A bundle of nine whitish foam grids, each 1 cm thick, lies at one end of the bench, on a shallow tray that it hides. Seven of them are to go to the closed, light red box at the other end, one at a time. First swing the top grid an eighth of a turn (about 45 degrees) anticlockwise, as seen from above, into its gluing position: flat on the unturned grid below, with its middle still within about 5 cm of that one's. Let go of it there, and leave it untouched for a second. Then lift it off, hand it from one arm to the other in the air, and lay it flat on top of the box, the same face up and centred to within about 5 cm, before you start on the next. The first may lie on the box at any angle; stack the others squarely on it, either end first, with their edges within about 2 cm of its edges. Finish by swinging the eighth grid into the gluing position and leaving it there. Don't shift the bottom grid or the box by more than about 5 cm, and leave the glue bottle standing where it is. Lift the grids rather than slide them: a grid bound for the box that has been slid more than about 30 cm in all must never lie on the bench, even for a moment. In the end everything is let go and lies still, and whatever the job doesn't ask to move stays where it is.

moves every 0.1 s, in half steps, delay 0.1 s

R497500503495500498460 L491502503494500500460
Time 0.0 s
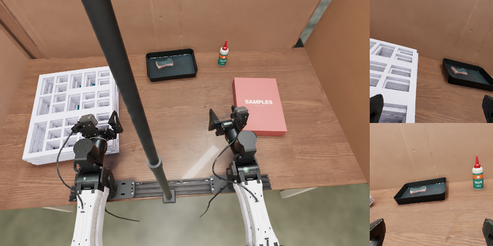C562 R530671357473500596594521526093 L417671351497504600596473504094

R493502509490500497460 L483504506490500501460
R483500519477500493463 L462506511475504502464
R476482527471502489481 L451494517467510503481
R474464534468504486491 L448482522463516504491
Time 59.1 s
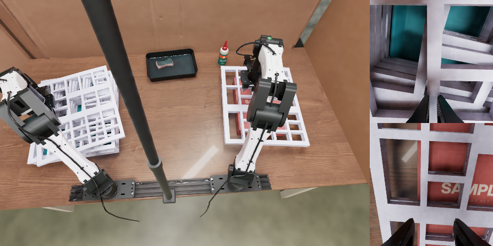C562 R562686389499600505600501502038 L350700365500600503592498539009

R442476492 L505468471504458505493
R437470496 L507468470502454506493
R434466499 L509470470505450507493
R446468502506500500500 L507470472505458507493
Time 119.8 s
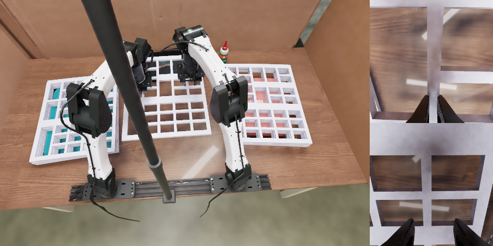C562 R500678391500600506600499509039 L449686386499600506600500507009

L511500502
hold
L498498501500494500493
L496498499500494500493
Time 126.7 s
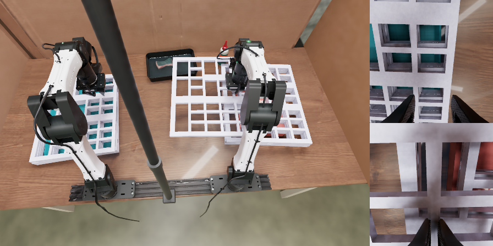C562 R551690388501600504600499500009 L402682379496600507599503513035

R553500488503494501492 L448532484496504495500
R558502491503494501492 L444536485498506494500
R544502491503494503492 L457534487496506495500
R552504492503494503492 L452540485494504496500
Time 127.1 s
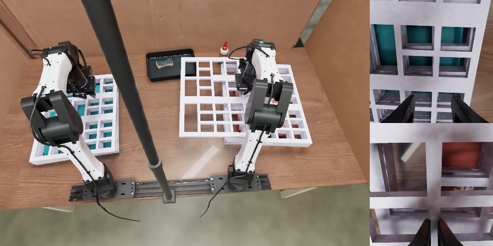C562 R562690387501600504600499498009 L391684377496600507599503515035

R558506495501494504492 L447546487496504495500
R546506497501494502492 L456546488494504494500
R553508501501494502492 L450554483491504493500
R559510501501494502492 L445560487491506493500
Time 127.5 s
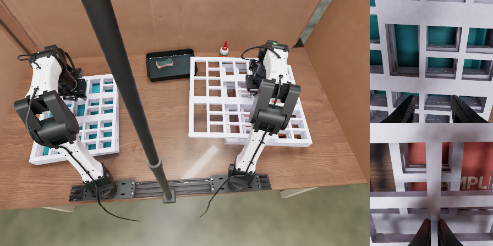C562 R570689386501600505600499497009 L383685376495599509599504515035

R547510501501494502492 L458556489491504493500
R554512498501494502492 L451558487491504493500
R562510502501494504492 L444556490494504494500
R547510503499494504492 L454552490495504493500
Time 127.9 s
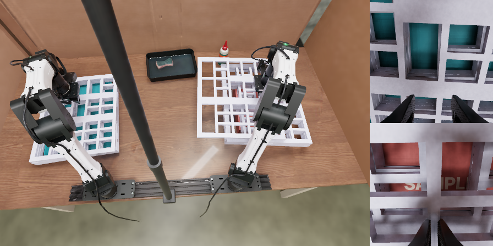C562 R579690385501600505600499496009 L375689375495600507599504515035

R554512498499494504492 L448548490495504493500
R559512501499494504492 L443544494497504492500
R543510502499492504492 L453542499497504492500
R552512497499494503492 L445538500498504494500
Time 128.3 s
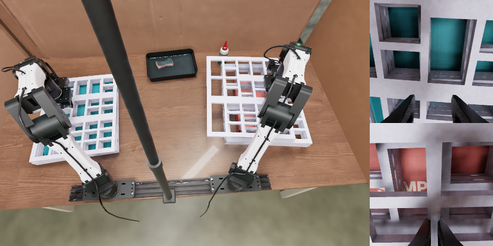C562 R591691386501600506600499495009 L364695371496600505599503516035

R558510497499494503492 L437532503501504496500
R546510499499494504492 L450530502501504496500
R547512496499496504492 L451532498500504494500
R542512498499494504492 L456528500500504494500
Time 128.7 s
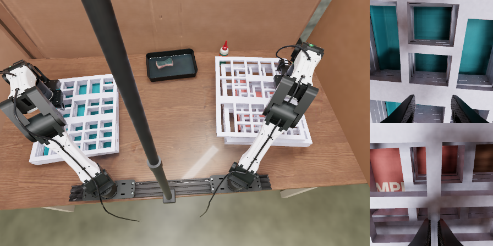C562 R600691385501600506600499495009 L355696371496600505599503516035

R543510502501494504492 L454528501500504494500
R532510500499494504492 L466528499499502492500
R523516498499494504492 L475528500497504492500
R517518500499494504492 L480526503499504492500
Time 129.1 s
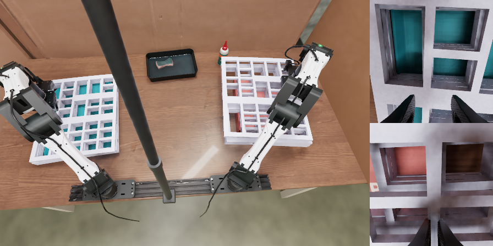C562 R606691385502600506600499495009 L348697370495600506599504516035

R513520500499496504492 L484526503499502492500
R508522499499496504492 L492526501499502492500
R502524499499496504492 L496526501497502492500
R498528501499496504492 L499526503497502492500
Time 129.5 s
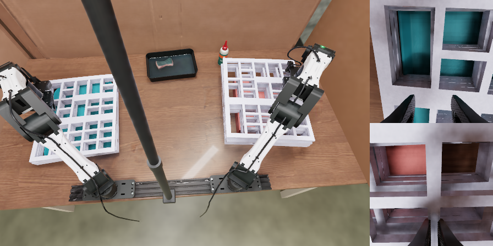C562 R608692385501600505600499495009 L347697370495600506599504515035

R498534501499496504492 L499526503499502492500
R494540496498496507492 L499526503499500492500
R493538492496496508492 L501526502499500492500
R493532492496496508492 L501522502498500494500
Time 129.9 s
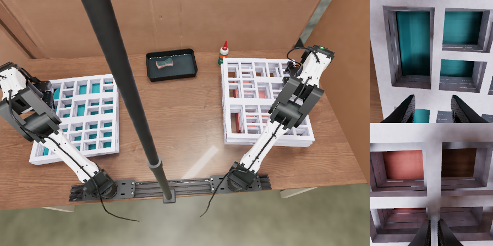C562 R609694385502600506600498495009 L346698370497600506599502515035

R494526494496496508492 L501512502
R494526494496496508492 L499504503
R494526494496498508492
R494524494498498505492
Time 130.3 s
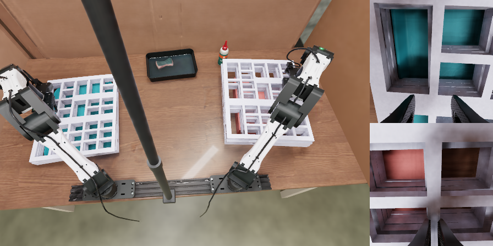C562 R608695385501600506600499496009 L347700370498600505599501515035

R496516495
R497506499
hold
hold
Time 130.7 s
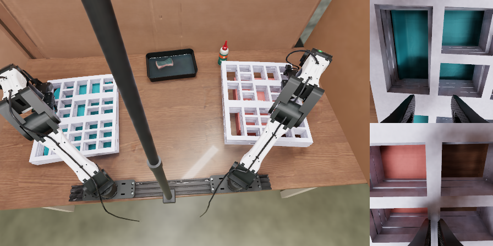C562 R608697385500600505600501497009 L347700370498600506599501515035

R498500501501500502531
R498500501501500502531
R500500500500500500520
hold
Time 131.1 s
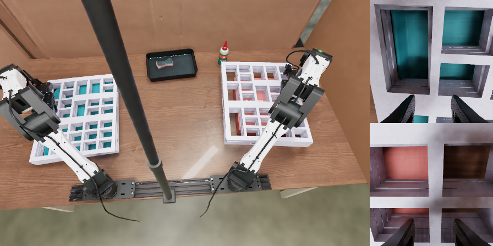C562 R608697385498600506600502497038 L347700370498600506599501515035

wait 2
R503486497 L501512504500504500500
R501476497 L502524506500506500500
R504468499 L505530507500508500500
R509468507 L509526501497508499500
R510468509 L515530495496506495500
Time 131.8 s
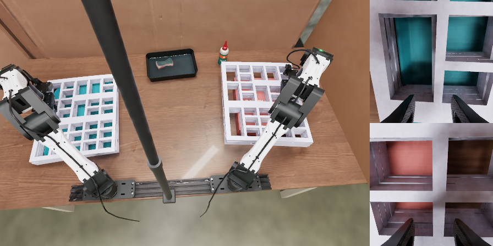C562 R607696384497600505600503497038 L345701372497600507599502513035

R508470506 L516534492494504496500
R508470506 L516536492494502496500
R509468507 L518536492494502496500
R509468507 L516536492494502496500
